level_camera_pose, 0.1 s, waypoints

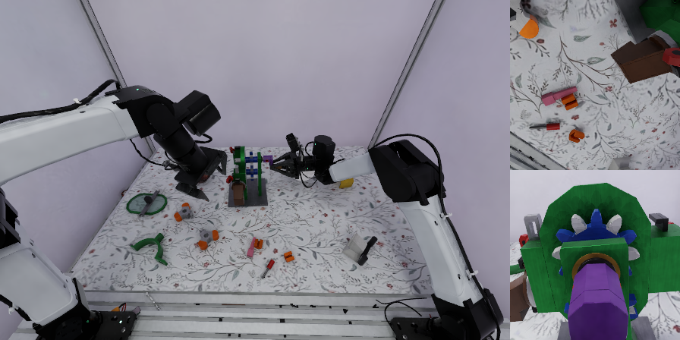R 55 455 529, -100 1 -5, -5 7 100, 19. L -114 360 346, 28 95 16, 45 -28 85, 82. Camera 598, -1 67 74, 100 2 0
R514614382400501495495507600019 L471590336528595516545472585082

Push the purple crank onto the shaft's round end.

R514614382400502495495507600044 L471590336528595516545473585082
